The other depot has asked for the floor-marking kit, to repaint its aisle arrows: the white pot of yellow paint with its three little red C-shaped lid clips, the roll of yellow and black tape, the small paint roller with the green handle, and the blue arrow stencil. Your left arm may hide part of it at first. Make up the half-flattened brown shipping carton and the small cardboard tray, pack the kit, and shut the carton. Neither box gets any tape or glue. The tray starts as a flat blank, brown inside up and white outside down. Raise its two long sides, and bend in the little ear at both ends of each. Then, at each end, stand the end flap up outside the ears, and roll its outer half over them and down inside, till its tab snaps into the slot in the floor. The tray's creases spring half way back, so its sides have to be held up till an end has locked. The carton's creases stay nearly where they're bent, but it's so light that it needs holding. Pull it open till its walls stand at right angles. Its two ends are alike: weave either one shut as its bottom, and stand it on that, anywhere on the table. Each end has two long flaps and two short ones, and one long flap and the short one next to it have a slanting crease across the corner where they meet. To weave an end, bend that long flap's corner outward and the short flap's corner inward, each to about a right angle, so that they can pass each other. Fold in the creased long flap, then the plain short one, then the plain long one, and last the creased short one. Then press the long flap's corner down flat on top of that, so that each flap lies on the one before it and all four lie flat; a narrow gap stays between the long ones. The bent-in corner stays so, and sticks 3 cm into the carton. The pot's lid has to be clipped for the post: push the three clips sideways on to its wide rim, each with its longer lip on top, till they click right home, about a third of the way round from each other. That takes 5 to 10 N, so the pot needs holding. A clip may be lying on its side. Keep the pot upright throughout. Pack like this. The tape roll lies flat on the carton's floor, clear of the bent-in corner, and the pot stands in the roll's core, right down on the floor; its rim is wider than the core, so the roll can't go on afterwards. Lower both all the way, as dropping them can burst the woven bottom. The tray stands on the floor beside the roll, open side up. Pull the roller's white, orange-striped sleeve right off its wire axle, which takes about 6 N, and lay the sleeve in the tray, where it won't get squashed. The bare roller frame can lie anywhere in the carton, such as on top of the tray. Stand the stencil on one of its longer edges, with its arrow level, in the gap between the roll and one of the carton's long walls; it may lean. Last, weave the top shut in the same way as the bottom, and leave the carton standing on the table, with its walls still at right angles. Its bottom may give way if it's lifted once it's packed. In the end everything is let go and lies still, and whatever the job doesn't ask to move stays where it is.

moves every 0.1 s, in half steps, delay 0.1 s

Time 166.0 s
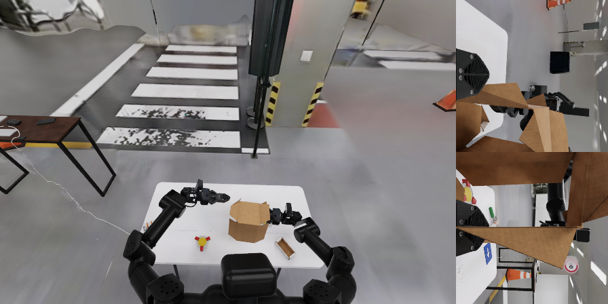C546 R541764382401500511511500599004e622732301 L508748398597523506506501400000e415727314

L498574491
L500548492
L499536494
L501536494
L501540494
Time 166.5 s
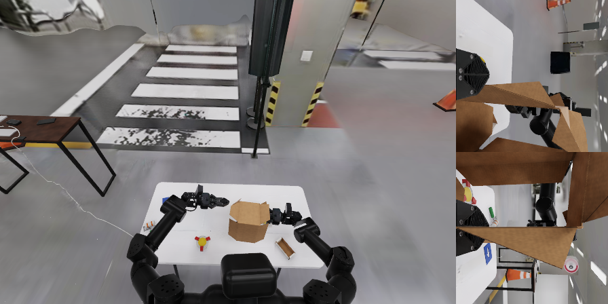C546 R541764382401500511511500599004e622732301 L508759397597523506507500400000e417731313

L501534494
L499526496
L501524494
L501522494e508516494
L501522494
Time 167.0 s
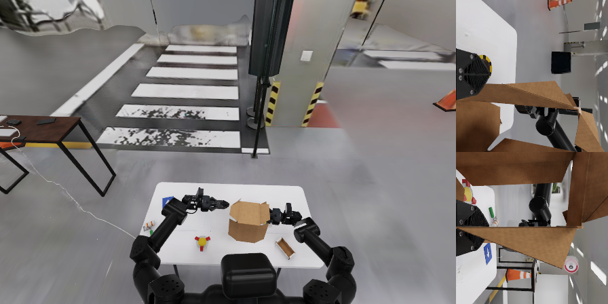C546 R541764382401500511511500599004e622732301 L508765396597524506506500400000e419733313

L498518498
L498516498
L501510496
L501506496
L500504498
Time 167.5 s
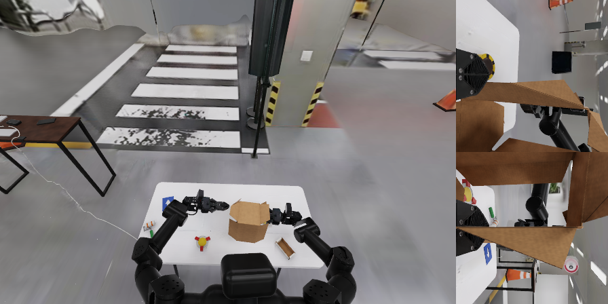C546 R541764382401500511511500599004e622732301 L508767396597524506507499400000e421735313

L500504498
L500504498
L501504496
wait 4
L524504512500502498500
L550510524502504498500
L543504508
L522498486
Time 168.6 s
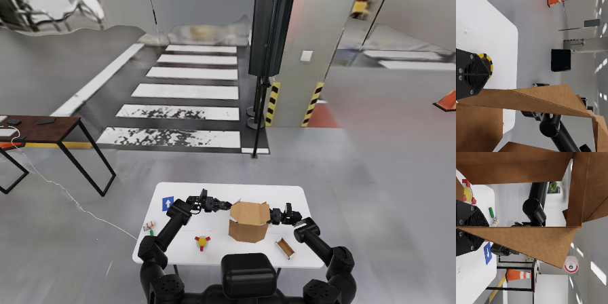C546 R541764382401500511511500599004e622732301 L515769398597523504504501400000e424736314

L498498465
L491498449
L493504443
L498508444
L512510447
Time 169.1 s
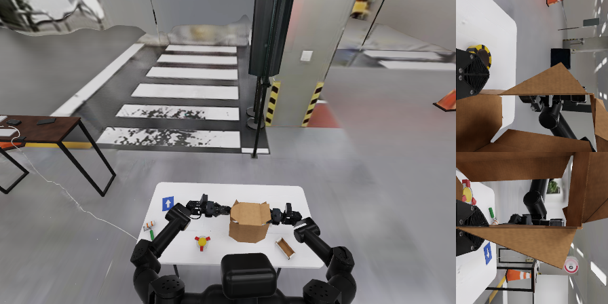C546 R541764382401500511511500599004e622732301 L514769387597523505505501400000e418737308

L522512450
L534510452
L541510454
L510498449e482504471
L476486445e462492459
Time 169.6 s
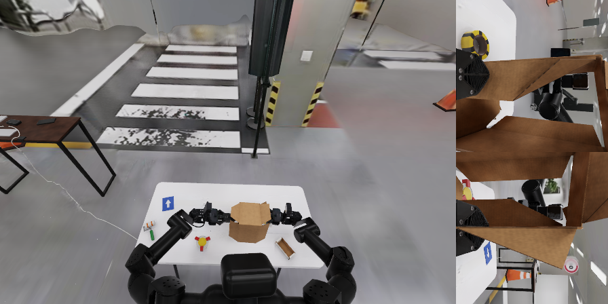C546 R541764382401500511511500599004e622732301 L521770375597523504504501400000e413737301

L456480449
L456480451
L460486450
L466492453
L474504453
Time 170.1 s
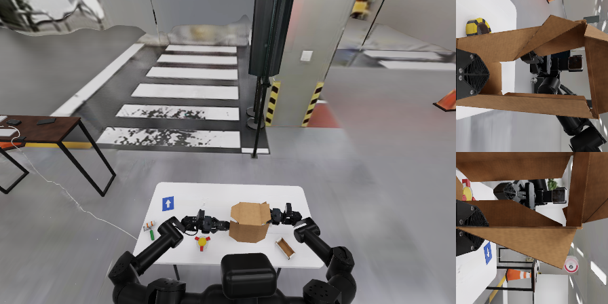C546 R541764382401500511511500599004e622732301 L510766363597523505505500400000e403732292

L478512454
L471534483
L462550514
L475536519
L493540521
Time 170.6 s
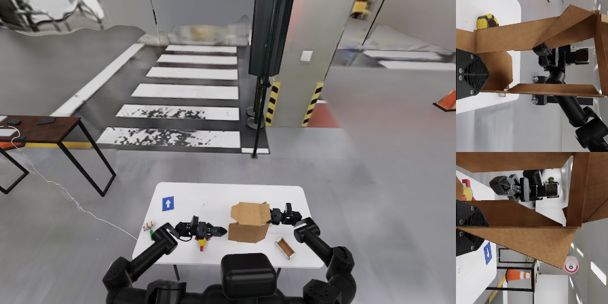C546 R541764382401500511511500599004e622732301 L503773360597523505505500400000e402732288

L504554526
L505570530
L503544521e537536510
L503542523e540536511
L505554532
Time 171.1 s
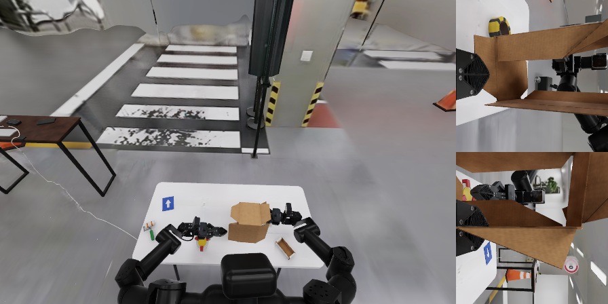C546 R541764382401500511511500599004e622732301 L505786365597523504504501400000e410740291

L507566532
L526538522
L540514511
L536474506
L521450505
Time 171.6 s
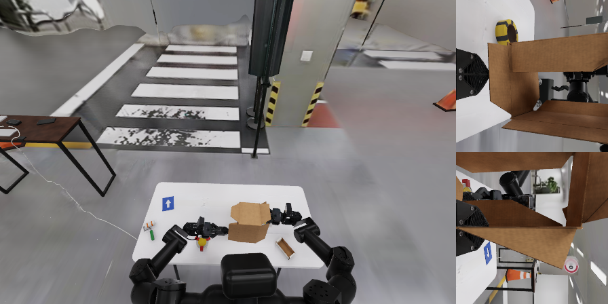C546 R541764382401500511511500599004e622732301 L511793369597523504505500400000e418746295

L522442511
L533448516
L546456515
L553462512
L506476508
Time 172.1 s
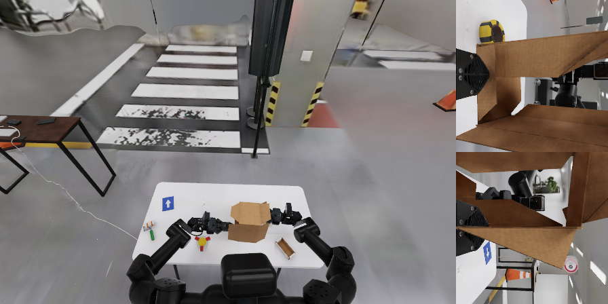C546 R541764382401500511511500599004e622732301 L520782372597524505505500400000e416743296

L455488508
L433498513e486496489
L434492501e478492479
L435480487
L457486490
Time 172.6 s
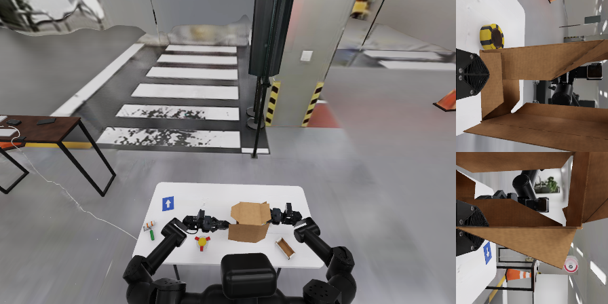C546 R541764382401500511511500599004e622732301 L507779371597523504504500400000e411740293

L481466459
L491440424
L485428406
L487428403
L504446421
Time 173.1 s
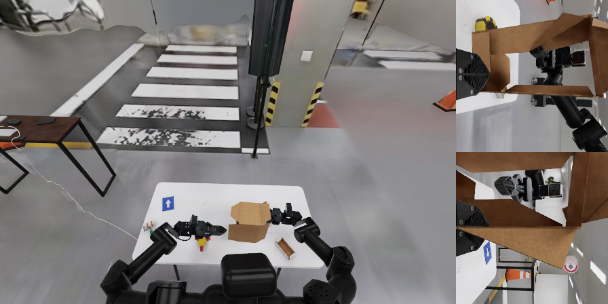C546 R541764382401500511511500599004e622732301 L503765355597523505505500400000e399731284

L522464441
L535484483e506512499
L537500517e525542514
L535502543
L526504555
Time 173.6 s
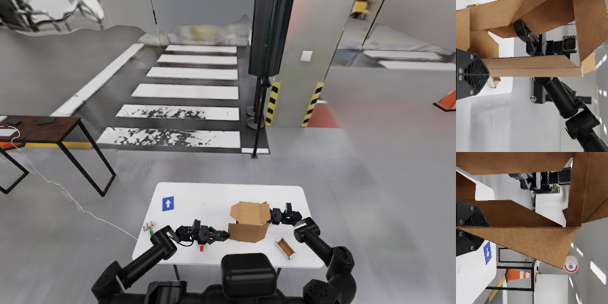C546 R541764382401500511511500599004e622732301 L510762352597523504504500400000e398729283

L532502559
L538502556
L541500553
L541498553
L496496536
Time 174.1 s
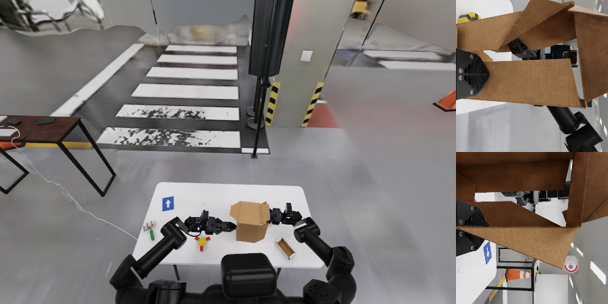C546 R541764382401500511511500599004e622732301 L519763365597523504504500400000e406736290

L448496521
L439502515
L442492513
L440478511
L456442514e481476496
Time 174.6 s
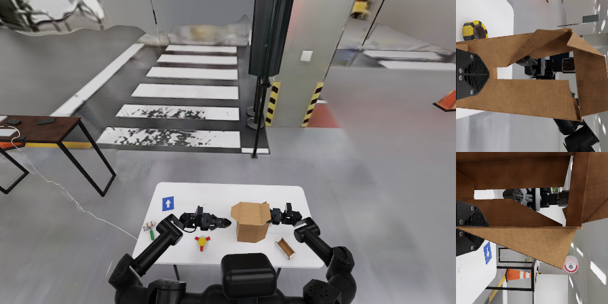C546 R541764382401500511511500599004e622732301 L507760368597523504504500400000e404734291

L483410511e483474504
L498388508
L498388510
L498388510
L498388508
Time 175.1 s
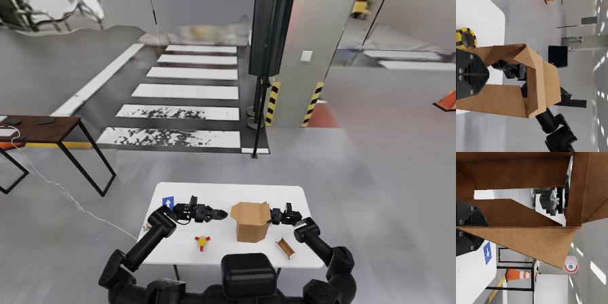C546 R541764382401500511511500599004e622732301 L505736370597523504504499400000e400726293

L498386508
L498386508
L498430508e505490522
L499474504e506502510
hold
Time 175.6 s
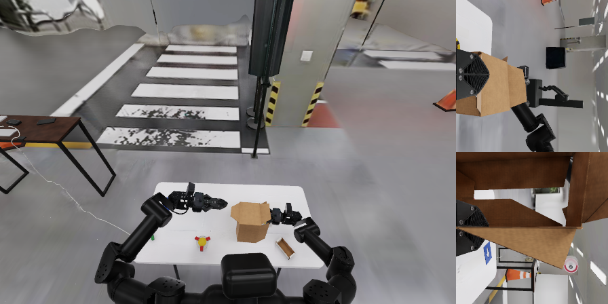C546 R541764382401500511511500599004e622732301 L505717371597523505505500400000e399721298

hold
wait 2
L529504498498498500500
L557510495498494500500
L552522487
L532532487500498500500
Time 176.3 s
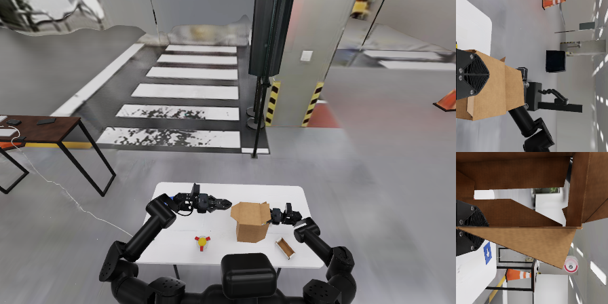C546 R541764382401500511511500599004e622732301 L512718370597523507507500400000e401724299

L508548494
L494556492
L496562499
L508562502
L525556498
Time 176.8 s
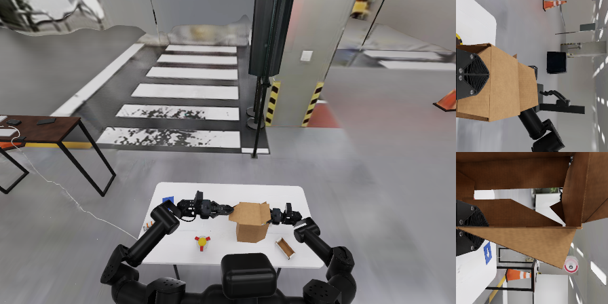C546 R541764382401500511511500599004e622732301 L513731370597523508509500400000e402728296

L532554493
L537550490
L538550486
L494530490
L452514495e484496472
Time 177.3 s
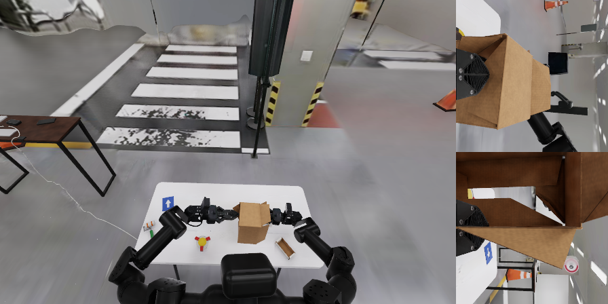C546 R541764382401501511511500599004e622732301 L520742368597523508508500400000e406733295

L437506506e480490473
L453506536
L469510554
L483504547
L495504540
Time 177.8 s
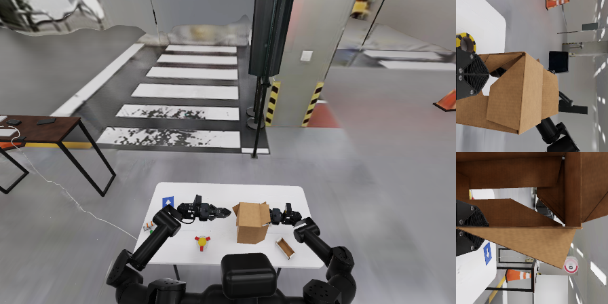C546 R540764382401500511511500599004e622732301 L509744375597523508508499400000e406733295

L502504537
L504504536
L503504530
L505502524
L504502519
